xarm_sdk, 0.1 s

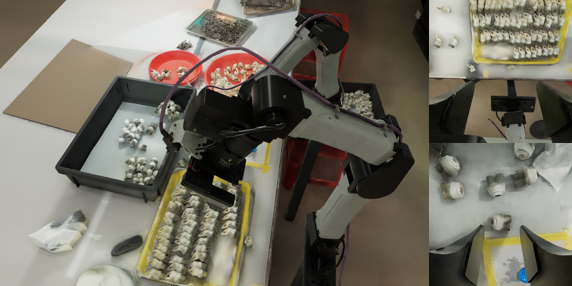R 330 -35 36, 56 -8 -82, -11 -99 2, 48. L 271 295 321, 47 1 -88, 1 -100 -1, 87. Camera 191 660 908, 14 -62 -77, -98 -21 -1
right.set_servo_cartesian([329.5, -35.0, 35.9, 178.4, -34.6, -5.2])
right.set_gripper_position(469)
left.set_servo_cartesian([271.1, 294.6, 320.7, -179.4, -28.0, 0.3])
left.set_gripper_position(850)

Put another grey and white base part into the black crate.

right.set_servo_cartesian([336.2, -32.7, 25.5, 178.6, -35.1, -5.4])
right.set_gripper_position(467)
left.set_servo_cartesian([271.0, 294.5, 320.9, -179.4, -28.0, 0.3])
